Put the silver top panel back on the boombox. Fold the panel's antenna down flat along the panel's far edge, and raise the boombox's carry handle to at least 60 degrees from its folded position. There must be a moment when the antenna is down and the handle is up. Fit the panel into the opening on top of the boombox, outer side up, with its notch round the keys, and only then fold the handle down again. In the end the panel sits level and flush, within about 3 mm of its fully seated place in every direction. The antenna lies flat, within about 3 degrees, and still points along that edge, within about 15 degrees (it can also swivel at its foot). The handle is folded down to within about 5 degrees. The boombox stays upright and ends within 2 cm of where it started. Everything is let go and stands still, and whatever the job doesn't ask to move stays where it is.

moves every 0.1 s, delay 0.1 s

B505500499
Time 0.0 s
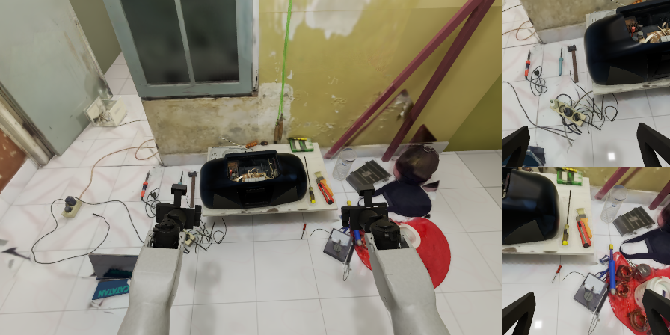C548 R586681364509561579599485500089e577652213 L438681366493561579599515498089e445652215 E500549

R501497503 L498498500 B510501500
R501497503 L498498500 B514501501
R501497503 L498498500 B518501501
R501498502 L498498500 B519501501
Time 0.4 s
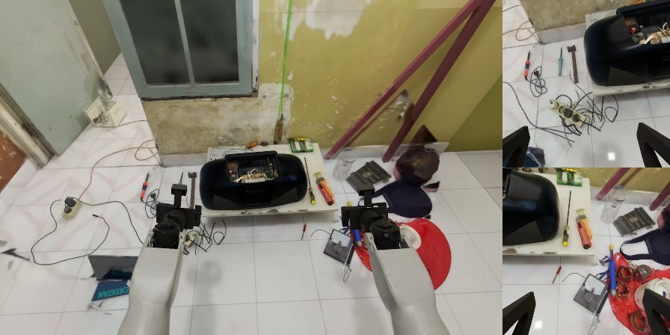C549 R588681364508561579599485502089e581652212 L441681364492561579599515499089e449651213 E500549

L498499500 B519502501
L499499500 B519502501
B519502500
B519502501
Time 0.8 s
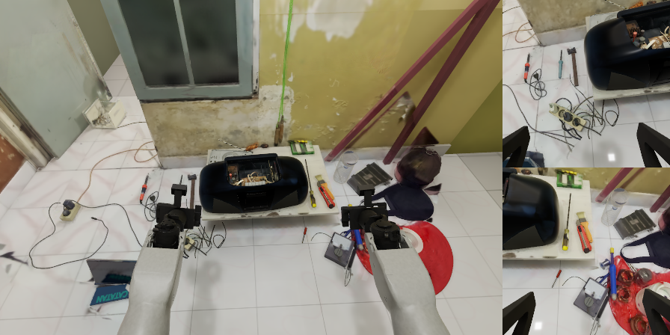C549 R589687365507561579599485502089e582657214 L441687365492561579599515499089e450657213 E500549

B519502501
B519502501
B519502501
B519502501
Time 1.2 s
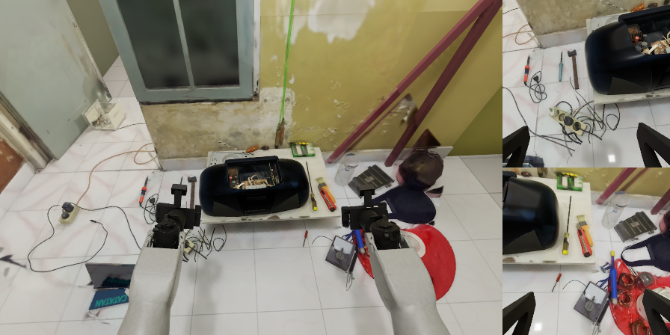C549 R589681364508561579599485501089e582652213 L441681365492561579599515498089e450652214 E500549

B519502501
B520502501
B520502501
B520502501
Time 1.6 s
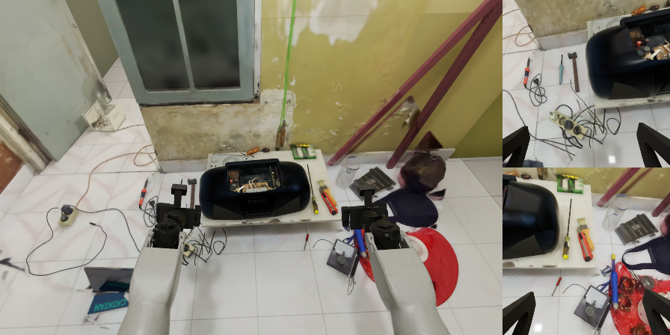C549 R589682366508561579599485501089e581652215 L441682367492561579599515499089e450652215 E500549

B519502501
B519502501
B519502501
B519502501
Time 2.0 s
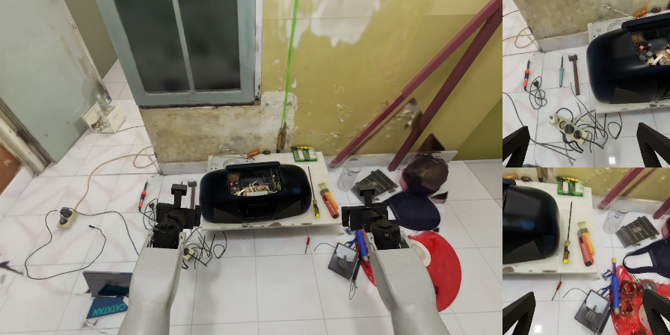C549 R587683367507561579599485503089e582653216 L440683366491561579599515500089e450653215 E500549

B519502501
B519502501
B519502501
B519502501
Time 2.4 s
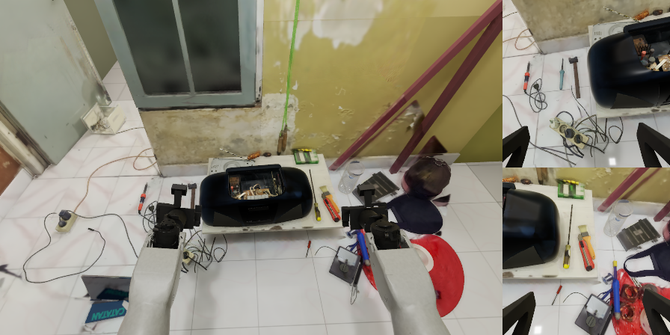C548 R587682369507561579599485502089e581652217 L440682368491561579599515499089e449652217 E500549

B519502501
B519502501
B519502501
B519502501
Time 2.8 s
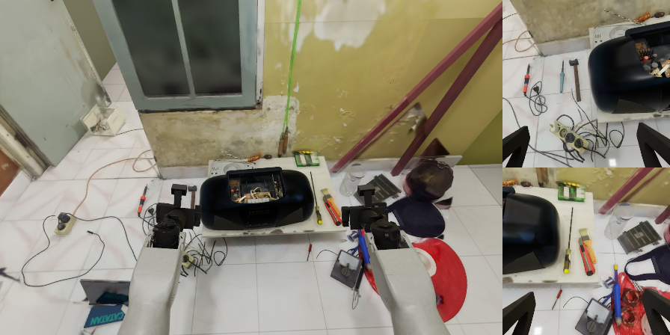C549 R591684361508561579599485501089e583654210 L443684362492561579599515498089e451654211 E500549

B519502501
B519502501
B519502501
B519502501
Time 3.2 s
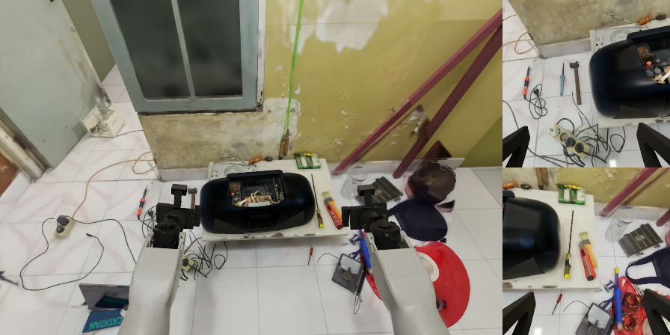C549 R588681364509561579599485501089e579652213 L440681366493561579599515498089e447652214 E500549

B519502501
B520501501
B520501501
B520502501
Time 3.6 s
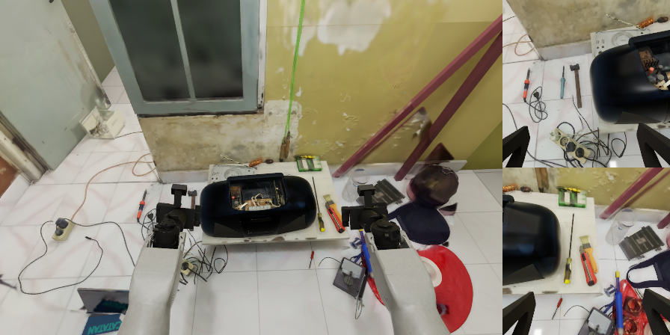C549 R588682364508561579599485501089e580653213 L440682365492561579599515498089e449652214 E500549

B519502501
B519502501
B519502501
B519502501
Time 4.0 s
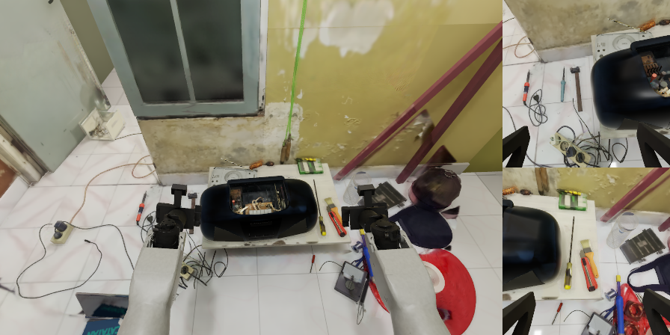C550 R588684361508561579599485502089e581655209 L440684361492561579599515499089e449655210 E500549

B519502501
B519502501
B519502501
B519502501
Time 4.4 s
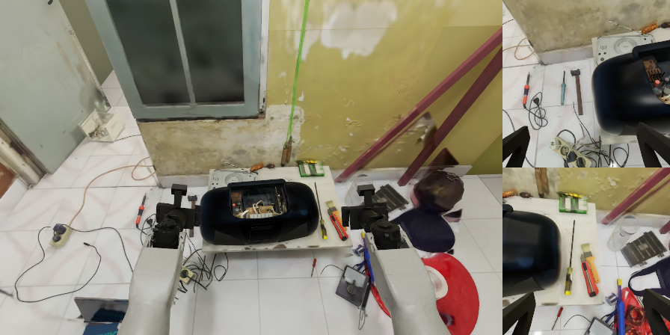C549 R585679363508561579599485501089e576650211 L437679364492561579599515498089e444650213 E500549

B519502501
B519502501
B519502501
B519502501
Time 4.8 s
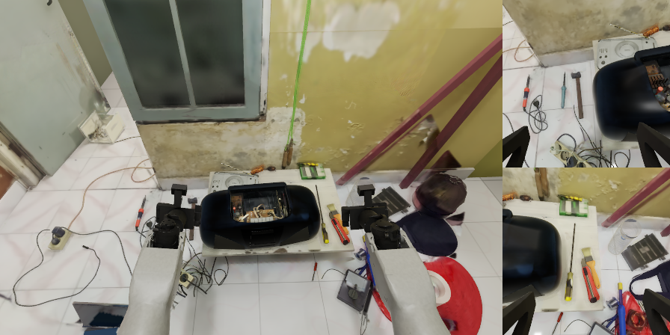C550 R588683365508561579599485502089e581653213 L440683365492561579599515499089e449653214 E500549

B519502501
B519502501
B519502501
B519502501
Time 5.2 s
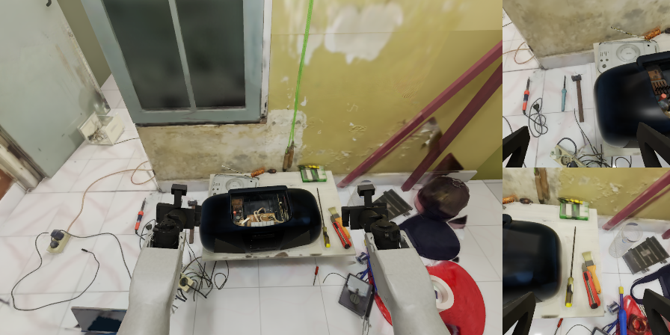C549 R589681366508561579599485502089e582651215 L441681367492561579599515499089e450651215 E500549

B519502501
B520502501
B520502501
B520502501
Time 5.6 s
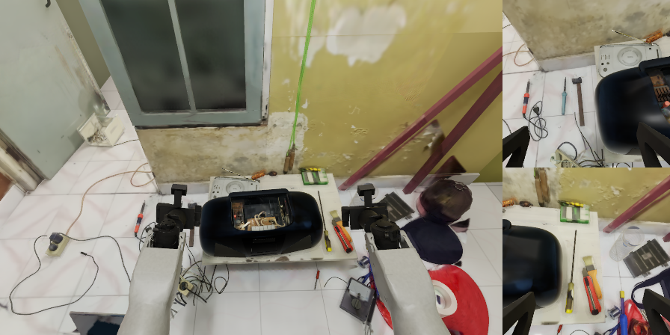C550 R592680363508561579599485502089e585651212 L445680364492561579599515499089e453651212 E500549

B519502501
B519502501
B519502501
B519502501
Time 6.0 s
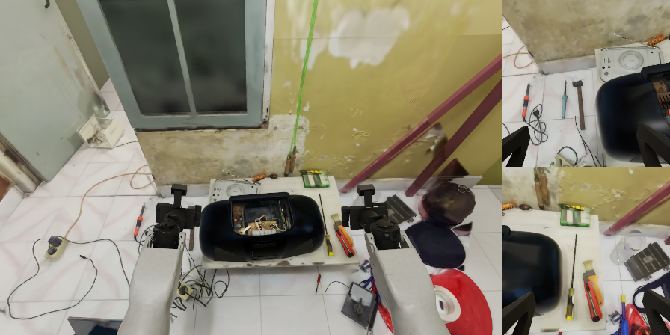C549 R589681364507561579599485502089e582652213 L441681364491561579599515499089e451652212 E500549

B519502501
B519502502
B519502501
B519502501
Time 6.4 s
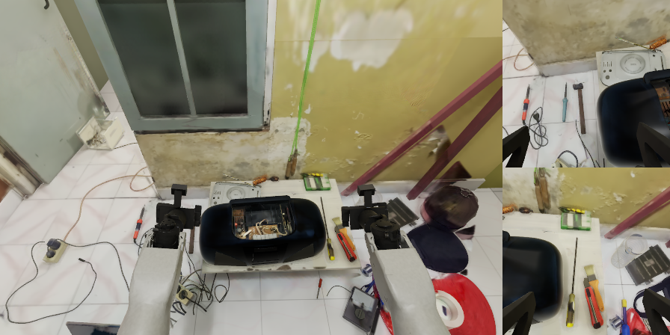C548 R587680366508561579599485501089e580651214 L439680367492561579599515498089e448651215 E500549

B519502501
B519502501
B519502501
B519502501
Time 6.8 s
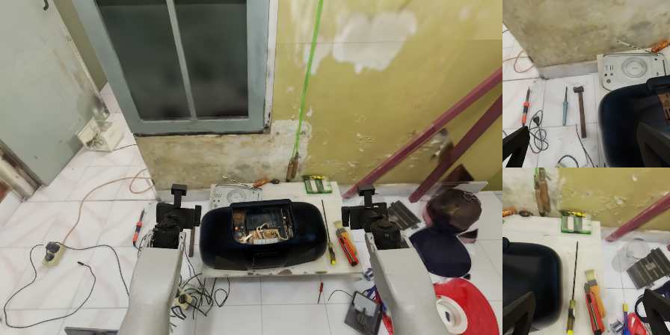C549 R588683362508561579599485501089e580653211 L440683364492561579599515498089e448653212 E500549

B520501501
B520501501
B520502501
B519502501
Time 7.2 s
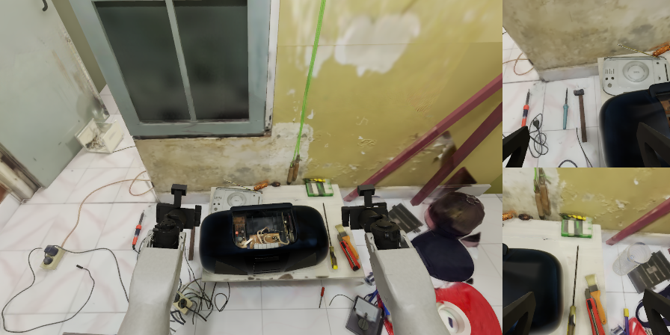C548 R585681365509561579599485501089e576652213 L437681367493561579599515498089e444652215 E500549

B519502501
B519502501
B519502501
B519502501
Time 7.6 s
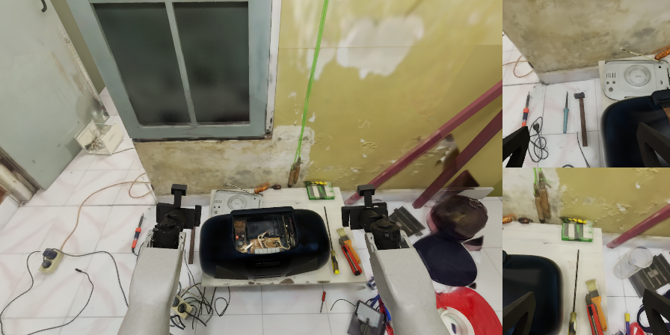C549 R589680363508561579599485501089e581651212 L441680365492561579599515498089e449651213 E500549

B519502501
B519502501
B519502501
B519502501
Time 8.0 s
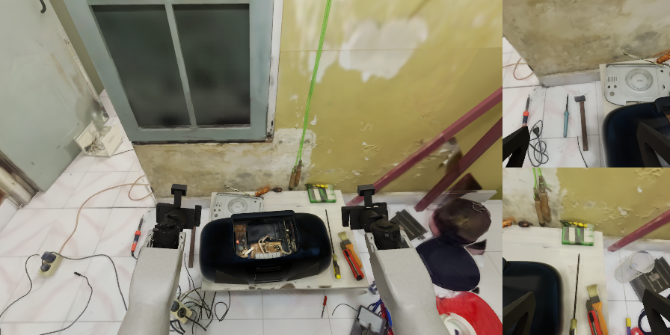C550 R587685361510561579599485499089e576655209 L439685365494561579599515496089e444655213 E500549

B519502501
B519502501
B519502501
B519502501
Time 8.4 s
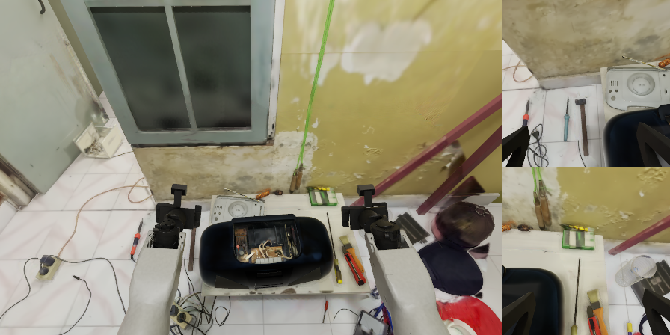C549 R587682367507561579599485502089e580653215 L439682367491561579599515499089e448652215 E500549

B520502501
B520502501
B520502501
B519502501
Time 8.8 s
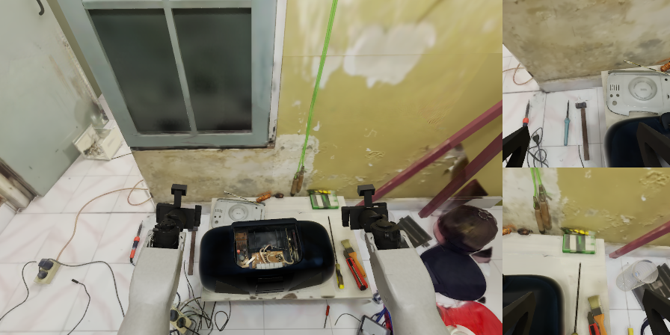C549 R583682365509561579599485501089e574652214 L435682368493561579599515498089e442652216 E500549

B519502501
B519502501
B519502501
B519502501
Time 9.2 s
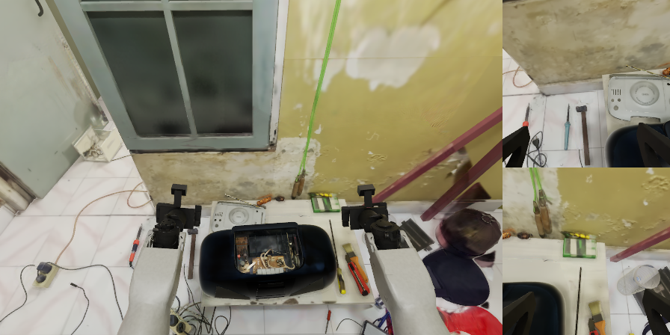C549 R590686367506561579599485504089e586657215 L442686364490561579599515501089e454657212 E500549

B519502501
B519502501
B519502501
B519502501
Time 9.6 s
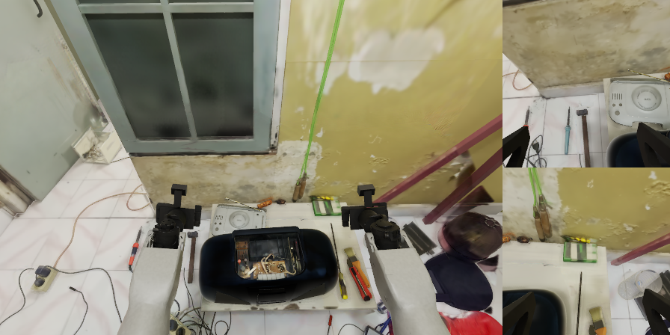C549 R586680364508561579599485501089e578651212 L438680364492561579599515499089e447650213 E500549

B519502501
B519502501
B519502501
B519501501
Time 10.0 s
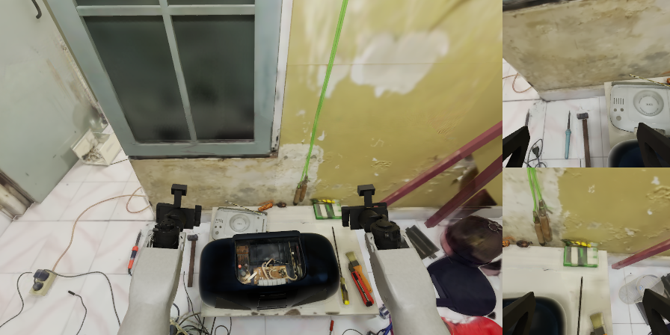C549 R590682365507561579599485503089e585652214 L442681364491561579599515500089e453652213 E500549

B519501502
B519502501
B519502501
B520502501
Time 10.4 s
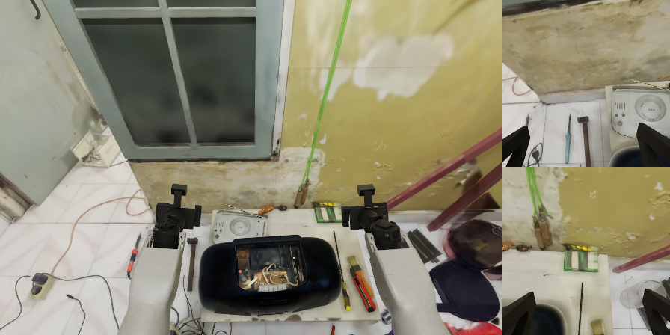C549 R591683365508561579599485502089e583654213 L443683365492561579599515499089e452654214 E500549

B520502501
B520502501
B519502501
B519502501
